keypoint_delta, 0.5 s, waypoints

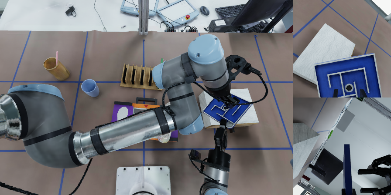R 320 580 108, 31 0 95, -55 -82 17, 13. L 318 543 186, 55 82 -17, 42 -45 -79, 42. Camera 820, 2 94 35, 100 -2 0

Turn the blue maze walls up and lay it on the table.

R500500500494490502507510498 L522528492505499510494501489
